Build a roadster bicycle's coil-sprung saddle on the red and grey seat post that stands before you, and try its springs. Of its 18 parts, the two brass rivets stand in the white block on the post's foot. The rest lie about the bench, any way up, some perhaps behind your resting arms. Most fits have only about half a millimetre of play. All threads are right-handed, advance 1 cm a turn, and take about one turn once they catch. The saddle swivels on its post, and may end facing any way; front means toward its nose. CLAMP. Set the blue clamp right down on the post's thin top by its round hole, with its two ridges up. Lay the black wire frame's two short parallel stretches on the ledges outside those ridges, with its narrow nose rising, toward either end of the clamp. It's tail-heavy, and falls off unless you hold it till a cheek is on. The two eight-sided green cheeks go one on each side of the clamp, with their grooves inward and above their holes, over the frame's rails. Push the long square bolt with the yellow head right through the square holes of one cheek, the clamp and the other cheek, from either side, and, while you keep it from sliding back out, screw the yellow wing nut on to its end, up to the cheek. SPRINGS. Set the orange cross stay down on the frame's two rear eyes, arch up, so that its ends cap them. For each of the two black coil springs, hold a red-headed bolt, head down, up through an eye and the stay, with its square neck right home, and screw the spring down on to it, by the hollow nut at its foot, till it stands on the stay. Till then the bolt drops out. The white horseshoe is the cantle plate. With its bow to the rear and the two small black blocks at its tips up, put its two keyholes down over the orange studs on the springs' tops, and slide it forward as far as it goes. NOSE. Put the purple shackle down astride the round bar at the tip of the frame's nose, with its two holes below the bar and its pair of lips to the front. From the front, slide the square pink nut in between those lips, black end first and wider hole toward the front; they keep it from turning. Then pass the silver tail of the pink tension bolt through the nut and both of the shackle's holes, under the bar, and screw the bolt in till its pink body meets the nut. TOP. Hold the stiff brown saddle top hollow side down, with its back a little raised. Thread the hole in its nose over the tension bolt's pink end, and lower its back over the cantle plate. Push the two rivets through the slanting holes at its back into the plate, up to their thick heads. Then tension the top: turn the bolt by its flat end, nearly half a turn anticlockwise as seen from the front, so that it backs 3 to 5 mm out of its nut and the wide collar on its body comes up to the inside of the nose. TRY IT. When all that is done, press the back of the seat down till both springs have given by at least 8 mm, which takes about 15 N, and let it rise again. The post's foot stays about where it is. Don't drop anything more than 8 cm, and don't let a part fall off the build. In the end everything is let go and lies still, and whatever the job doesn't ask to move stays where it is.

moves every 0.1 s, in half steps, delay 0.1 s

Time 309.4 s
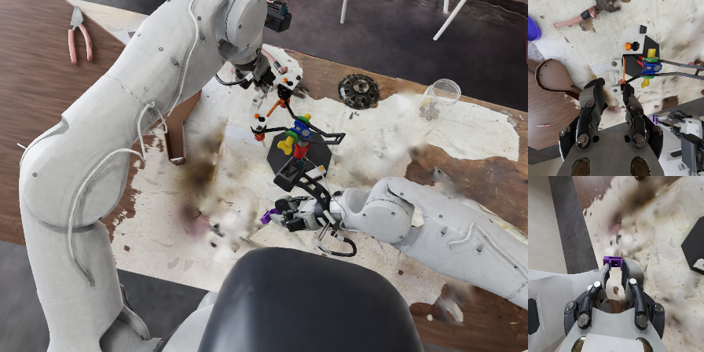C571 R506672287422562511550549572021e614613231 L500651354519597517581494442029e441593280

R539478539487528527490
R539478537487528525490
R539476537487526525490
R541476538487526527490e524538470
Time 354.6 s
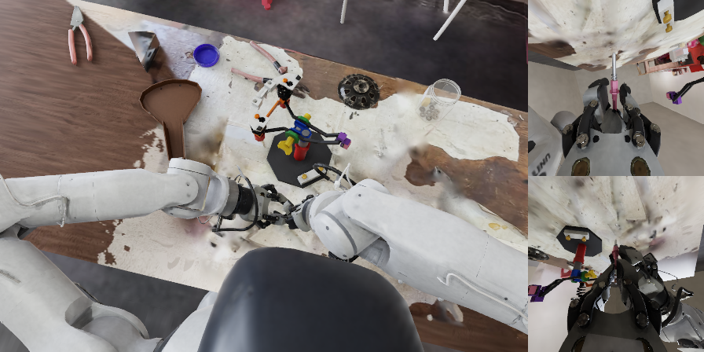C571 R517670286476594526421496439003e597590229 L516679290581559496520479596022e391620273

hold
hold
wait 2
L480486500
L459472501
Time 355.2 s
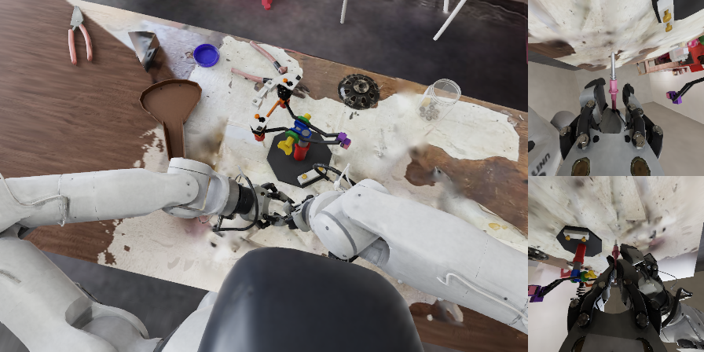C571 R517670286476594526421496439003e596590229 L515679290580559496520479596028e390620272

L452460504
L452460504
L474474502
L494488501
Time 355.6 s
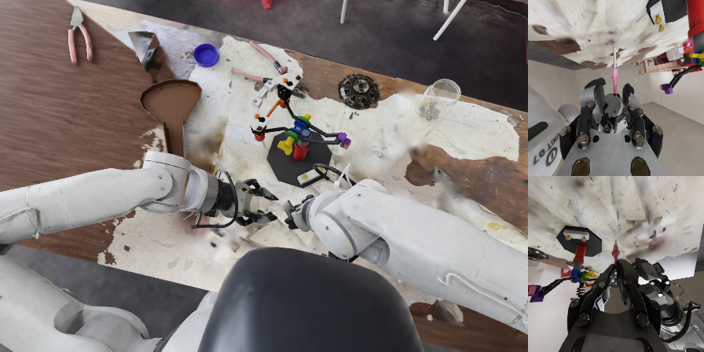C571 R517670286476594526420496439003e597590229 L506673291580559496519480596028e383621265

L502496498
hold
hold
hold
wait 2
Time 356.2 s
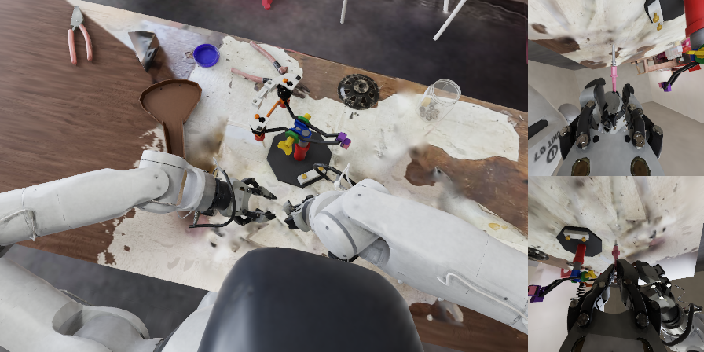C571 R517670286476594526420496439003e600592227 L506672291581559497519479596028e382621264

hold
R526496507507502515497
R552490515512502528497
R567490518513504534497
R566490521514504536497
R565490519514504536497
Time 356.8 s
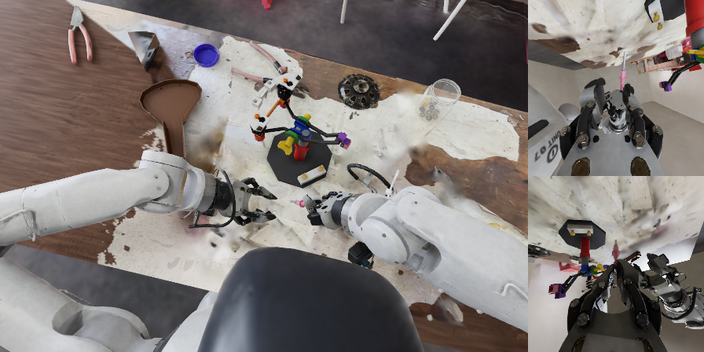C571 R527668290459585534422487439003e612600218 L506672291581559496519479596028e382621264

R565490519514504536497
R565490519514504536497
R568490520513504534497
R568490522513506534497
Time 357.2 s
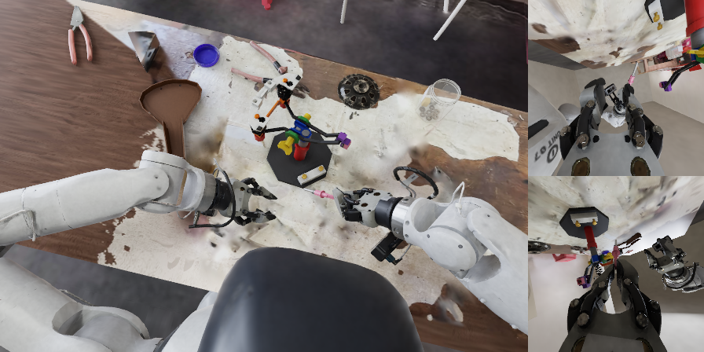C571 R540665293440568542426474438003e625617204 L506672291581559496520479596028e382621264

R571490524514506536497
R571490524514504536497
R573490523513506534497
R573492523513506534497
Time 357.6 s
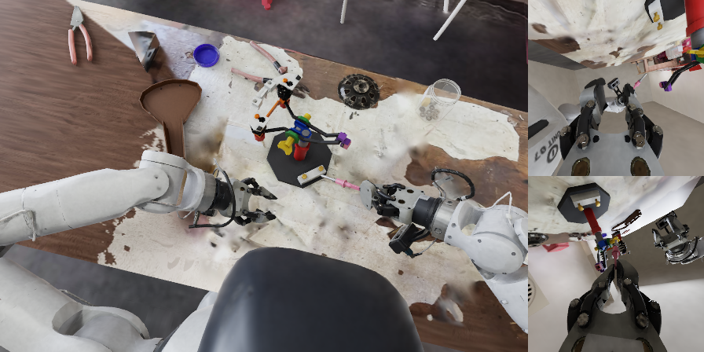C571 R553662297426545550434463435003e629631193 L506672291581559496520479596028e382621264

R566494523513506532497
R546500515506504519497
R537500510505502515497
R535494511508502517497
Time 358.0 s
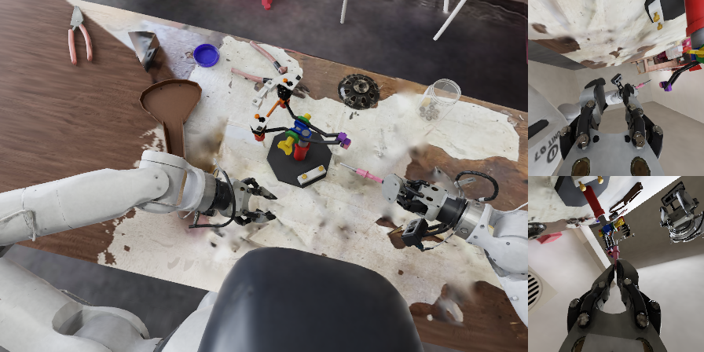C571 R564661300420527554440456433003e629637189 L506672291581559496520479596028e382621264

R535500513505504515497
R529498510505502513497
R522500508504502509497
R510502510502502508497
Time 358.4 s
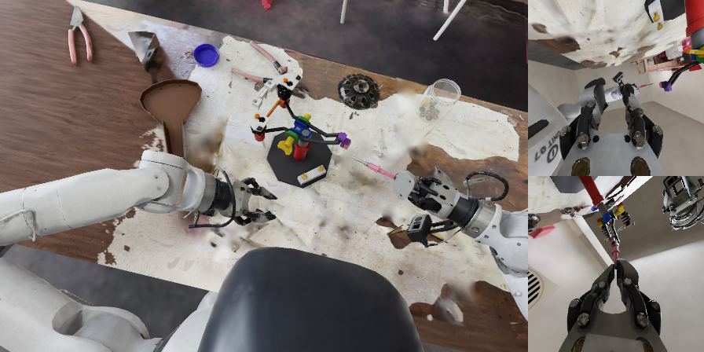C571 R569660302419515556444453432003e629637190 L506672291581559496520479596028e382621264

R501500514501500506497
R497500515503500505497
R497502515503500505497
R499504515501500506497
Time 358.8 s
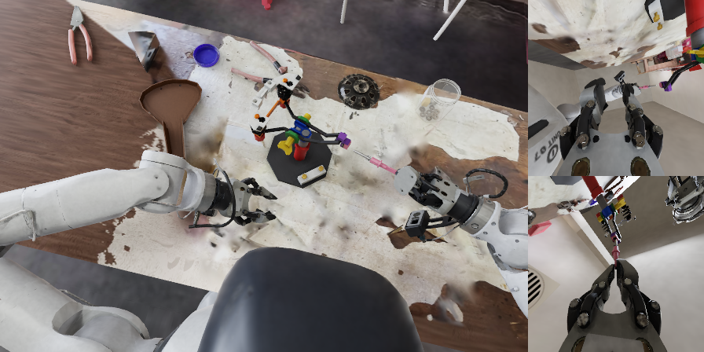C571 R570659305418510557446451431003e629636192 L506672291581559496520479596028e382621264

R500502510
R501502504
Re500510500
Re500510500
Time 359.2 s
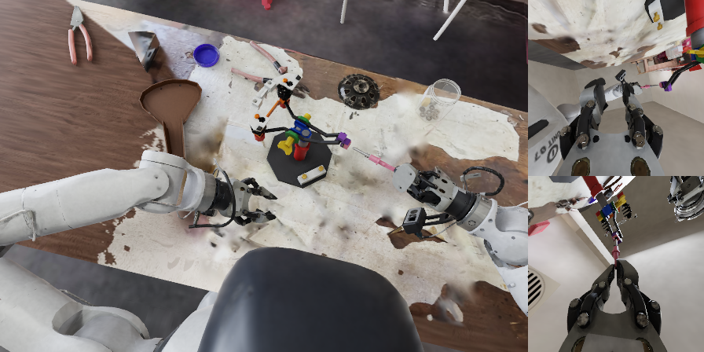C571 R569660306418508557447451431003e629635195 L506672291581559496520479596028e382621264

hold
hold
hold
hold
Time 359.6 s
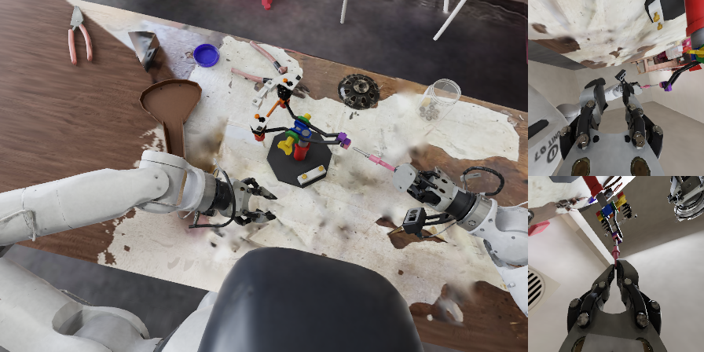C571 R570660307418508557447450431003e629636194 L506672291581559496520479596028e382621264

hold
hold
hold
hold
